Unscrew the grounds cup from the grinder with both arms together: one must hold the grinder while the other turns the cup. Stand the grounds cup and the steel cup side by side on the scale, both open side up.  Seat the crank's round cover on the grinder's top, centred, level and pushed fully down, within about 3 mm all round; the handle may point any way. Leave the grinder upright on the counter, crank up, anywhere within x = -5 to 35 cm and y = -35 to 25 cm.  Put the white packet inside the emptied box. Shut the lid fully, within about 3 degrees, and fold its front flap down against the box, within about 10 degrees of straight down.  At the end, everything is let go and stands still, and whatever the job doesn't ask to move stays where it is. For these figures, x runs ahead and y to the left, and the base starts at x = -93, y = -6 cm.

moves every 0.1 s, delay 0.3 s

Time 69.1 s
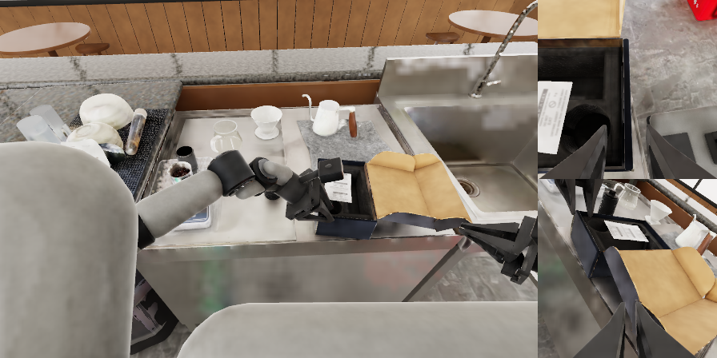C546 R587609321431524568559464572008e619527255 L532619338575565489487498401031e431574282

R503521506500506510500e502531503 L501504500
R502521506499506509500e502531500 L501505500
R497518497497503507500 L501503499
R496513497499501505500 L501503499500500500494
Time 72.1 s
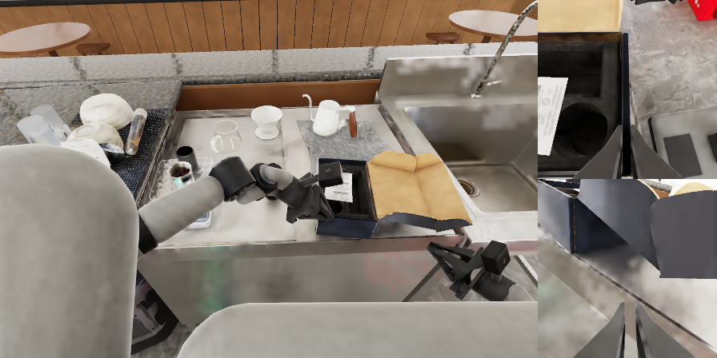C546 R584632330439512578576480562000e618556260 L533621338576564489487500401006e432576281

R490489515 L499499502
R494482511 L499499502
R498477507501498500500 L499499501
R502476505 L499499501
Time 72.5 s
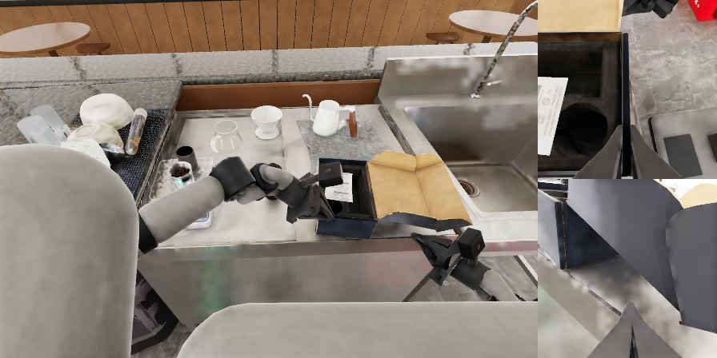C546 R579630337439511579576481562000e618556262 L533621338576564490487500401006e432576282

R504475506501498500500e507481494
R503474506e506481493
R503471507499496500500
R503470508496494500500 L499498500
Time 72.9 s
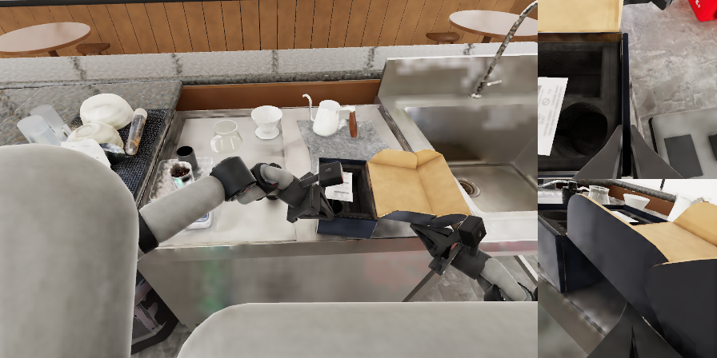C546 R578624338437511577575481564000e619551262 L533621339577564490487500401006e432576282

R503463511495493500500
R502462512495492500500
R500461516495493498500 L499498500
R498462519494494496500 L498499499
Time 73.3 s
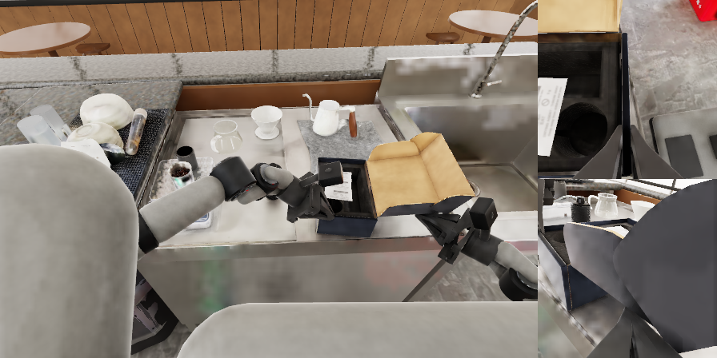C546 R578615339431516570569487571000e620541260 L533621339577564490487500401006e432576282

R495460520494493496500 L498500498
R494460520495493496500 L499501496
R485467515494492496500 L501499497
R480473514493491496500 L501499497
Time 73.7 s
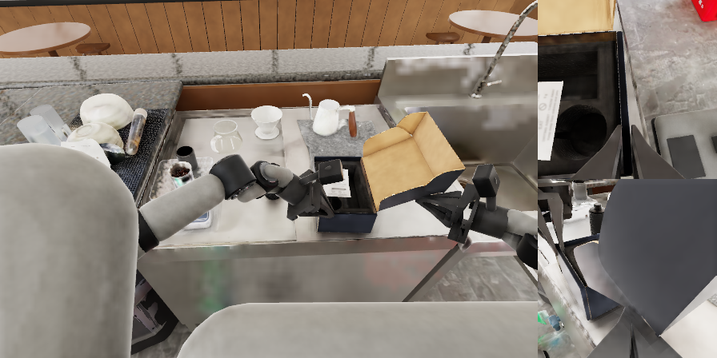C546 R576602345424529558559494580000e620529258 L533621340576564491488500401006e432576282

R477474516494491496500 L502499498
R474476516495492497500 L502499497
R470483513497493498500 L501499498
R469489511498493498500 L501499498
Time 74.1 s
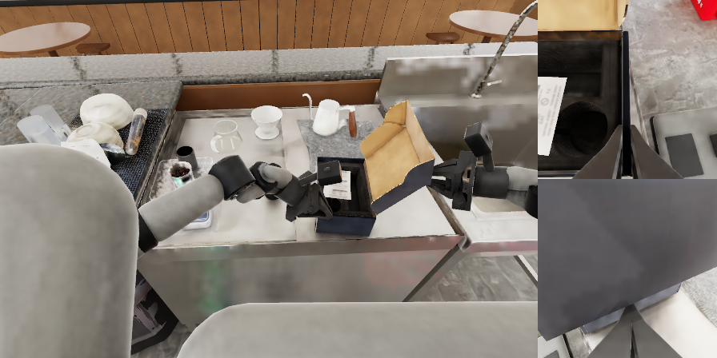C546 R571595350422540548552499586000e620523258 L533621340576564491488500401006e432576282

R471495509499493497500 L502499498
R472498509499494497500 L502499497
R481498505500496499500 L502499498500500499522
R489497503501497500500 L501499498500500499522
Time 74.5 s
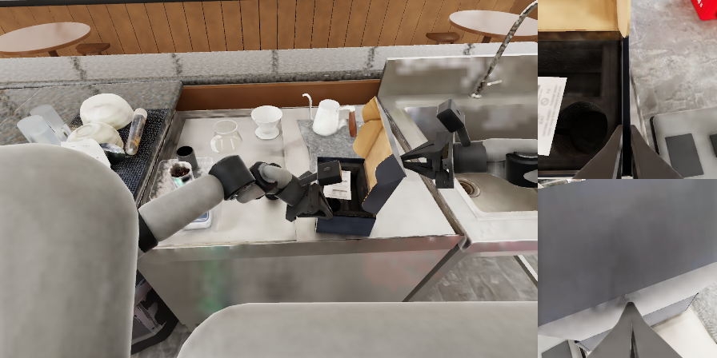C546 R561593354420546539545502589000e619524261 L533621340576564491488500401006e432576282

R495497502500498499500 L497484499499501494517
R496498502500498499500 L491468503499500490500
R497496502 L492474504500499492500
R493498502500498499500 L485484503501500496500
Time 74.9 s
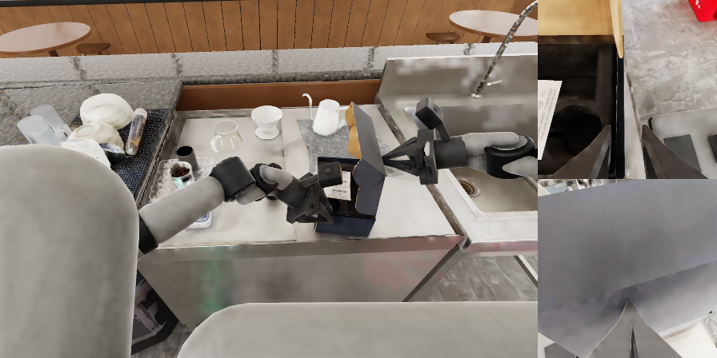C546 R556594355420548536542502591000e619526264 L533620338578562489487498401026e431576281

R490501503500497498500 L474488504
R488501504500497497500 L466488510
R483506504498497495500 L470495510501494500492
R479510505497497492500 L475500510501488500492
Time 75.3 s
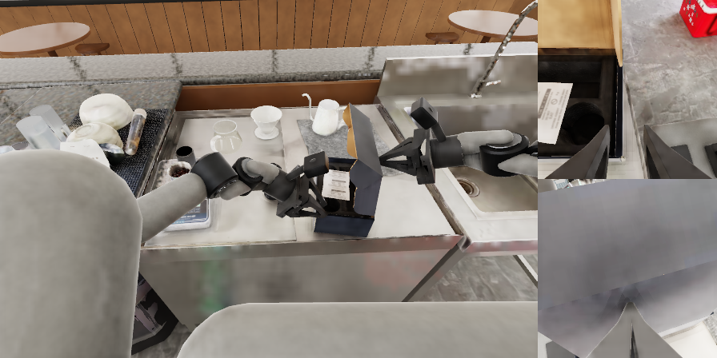C546 R554595355420550534540502592000e618527265 L525614339582556489488498401027e426573277

R475513508498496491500 L476504510501484500486
R474514508498495491500 L474504511501483500491
R476518507498496493500 L473504512501483500487
R480520507499497494500e493521517 L474505512501484500492
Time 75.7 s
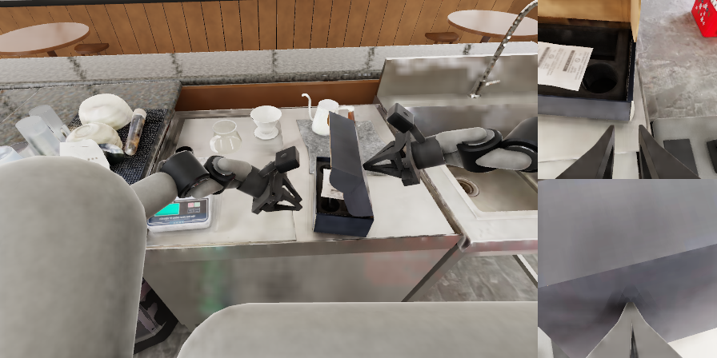C546 R547600356425560527535502593000e617531270 L513615343582557500501498400014e420569272

R484521505499498495500e494521514 L486501507501491500500
R485519502499498497500 L497496503501497500500
R489515502499498498500 L503492503
R494513502 L502492504
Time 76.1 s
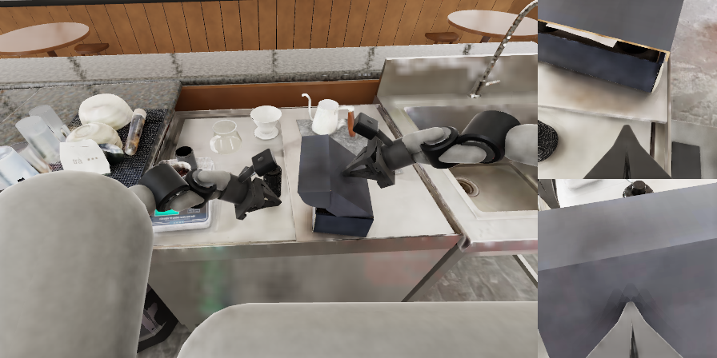C546 R539608359430568522531501595000e614537277 L503619346579559516521498402000e416567267

R496512501 L502493504
R497511500 L502493504
R498507500 L502493504
R498506500 L502493504
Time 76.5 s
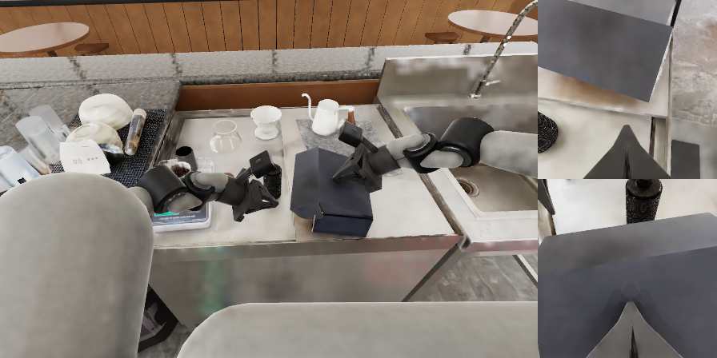C546 R536614360431570520529501596000e612542280 L503619346579559516521498402000e416566267

R499506501 L502493504e499493503
R498507501 L502493503e499493503
R498507501 L501495502
R498504501 L499498502
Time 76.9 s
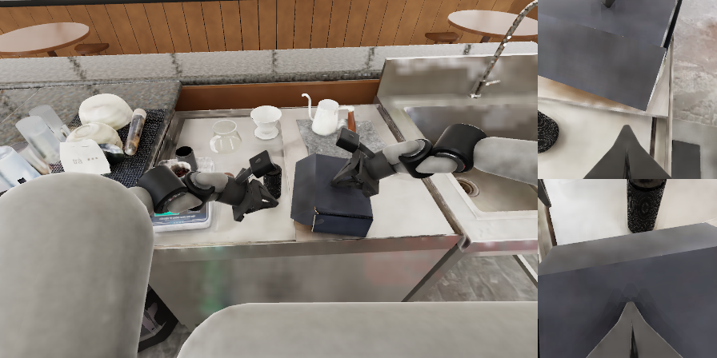C546 R536617359432570520529501596000e612544281 L503618347580558517522498402000e416566267

L499498502
L499497502
L499497502
L500498501
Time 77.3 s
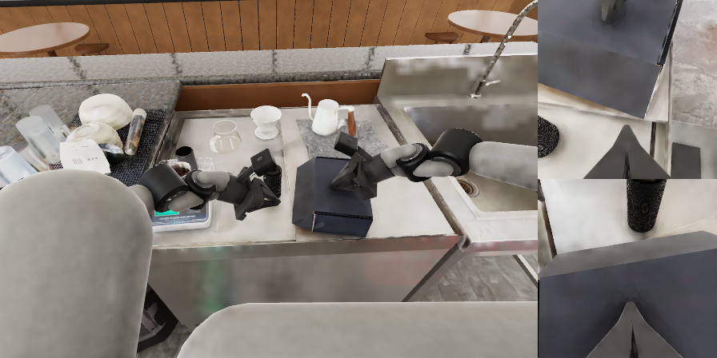C546 R535618359432570520529501596000e611545281 L504617347580558516521498402000e416566267

L500498501
L500498501
L500498501
L500498501
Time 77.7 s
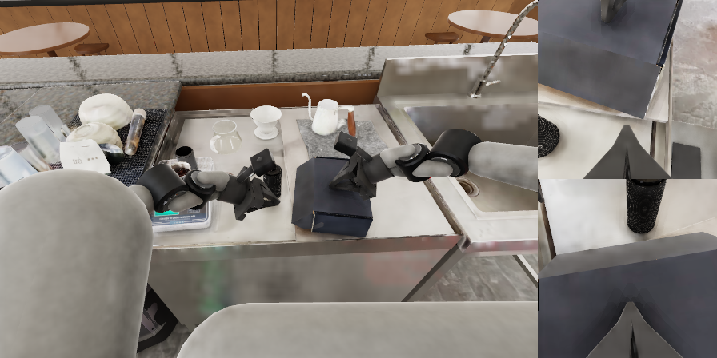C546 R535618360431570521529501596000e611545281 L504617347580558517521499402000e417567268

L500498501
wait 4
L511508504
L523517508500501500500
L522513504
L520510502
L519515505500502500500
L522517501
L520513497
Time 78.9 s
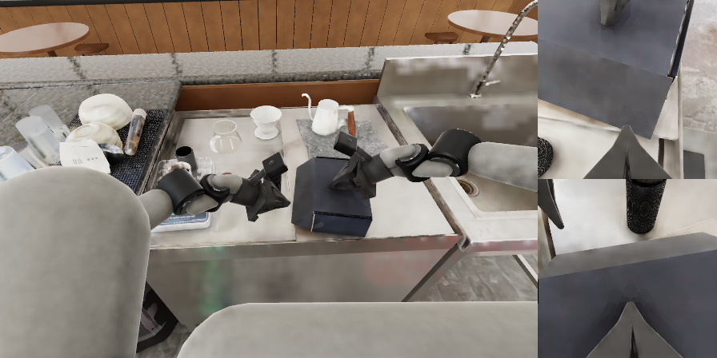C546 R535618360431570521529501596000e611545281 L510622350580558517522500402000e421573271

L516509496
L515508496
L514507496
L514506496
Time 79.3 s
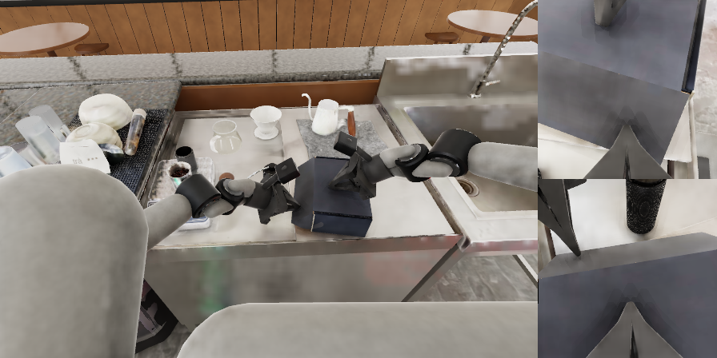C546 R535618360431570521529501596000e611545281 L518628350581557516520499402000e427578273

L509503497
L504502498
R501490500 L492495497
R501479500 L483488495
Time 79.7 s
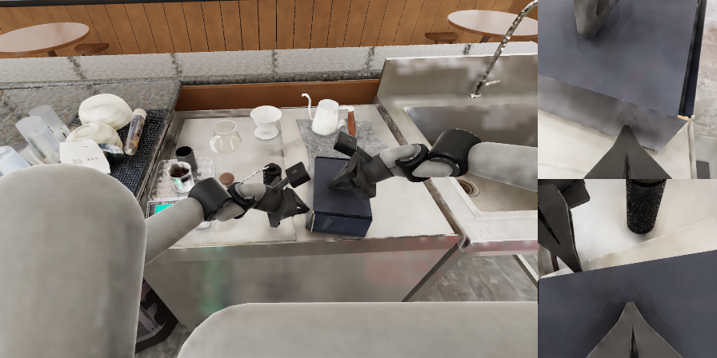C546 R535618360431570521529501596000e611545281 L523629349581557515519499402000e428579274

R511466497500500499522 L477473495500500501523
R520456497501500499522 L476462495500500501523
R529453495501500500540 L478454494500500501540
R532454492501499500530 L477451496500500502530
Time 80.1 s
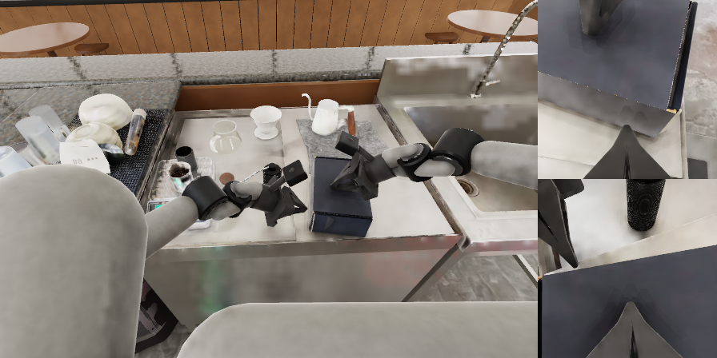C546 R537615358432570520530502595005e612541279 L518624348581557515520499402006e424575272

R519467497502499500517 L485472498500500502517
R504480502 L494493499
R493489500 L500504496
R493490500 L501503497
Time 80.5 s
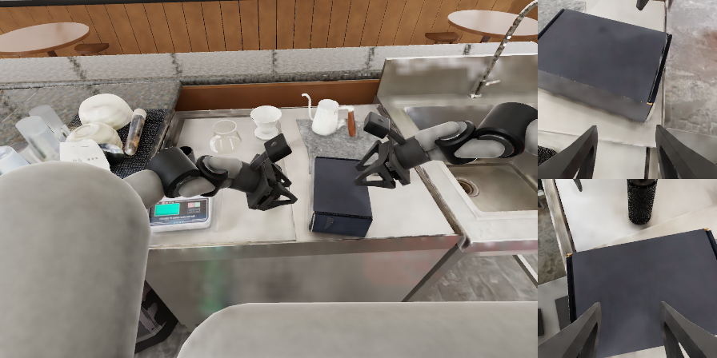C546 R550602356434572521532502595049e616531273 L510605348580557517520501402049e417565270

R493490500 L501502498
R493490500 L500502498
R493490500 L500502497
R493490500 L500502497
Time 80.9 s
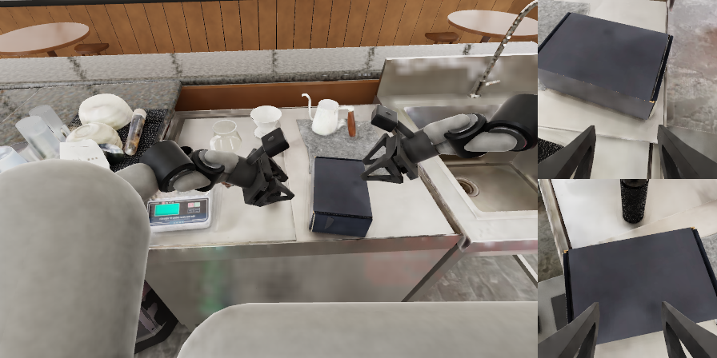C546 R550601356434572521532501595049e616529272 L510606347580557516520500402049e416563270

R493490500 L501502498
R496493500 L501502498
R498495501 L501502498
R499496501 L500502498
R499496501 L500502498
R499496501 L500502498
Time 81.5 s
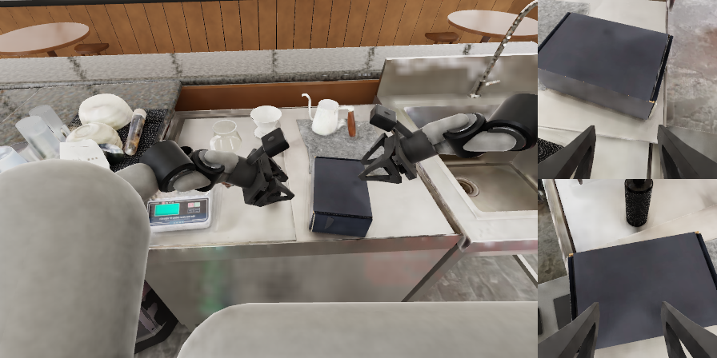C546 R549601356433571520531502595049e616529272 L510606347580557516520500402049e416563270

R499496501 L501502498
R499496501 L500502498
R499497501 L500502498
L500502498
L501502498
L501501498
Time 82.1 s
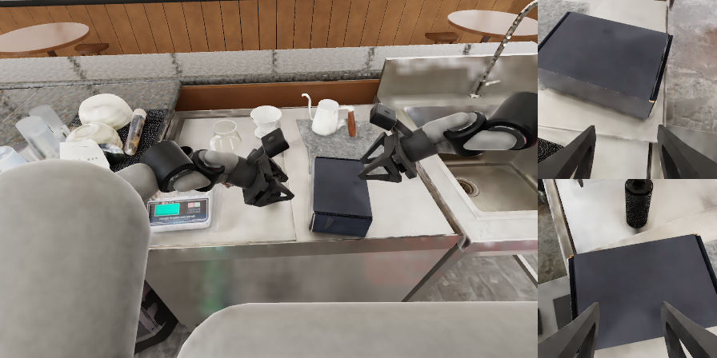C546 R548600356432571521531501595049e616529272 L510606347580557516520500402049e416563270

L500501498
L500501498
L501501498
L501501498
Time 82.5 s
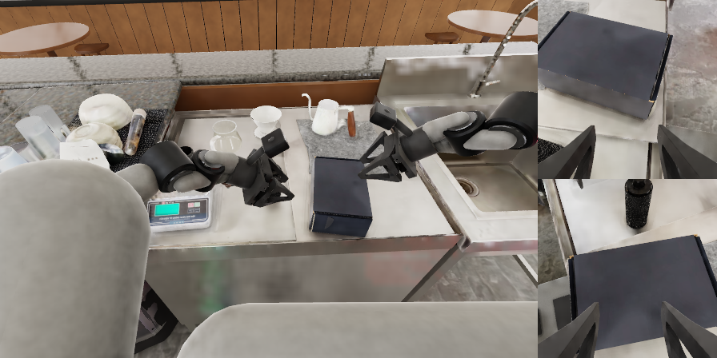C546 R548600356432571521531501595049e616529272 L510606347580557516520500402049e416563270

hold
L501501498
hold
hold
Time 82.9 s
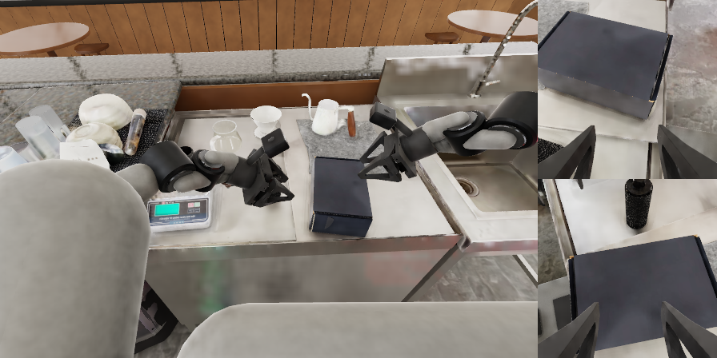C546 R548600356432571521531501595049e616529272 L510606347580557516520500402049e416563270

L500501498
hold
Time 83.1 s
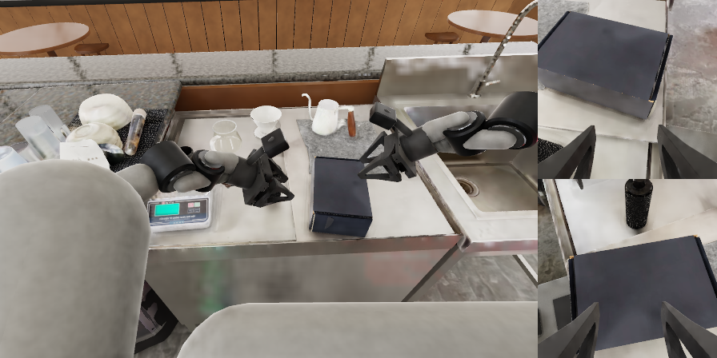C546 R548600356432571521531501595049e616529272 L510606347580557516520500402049e416563270

done
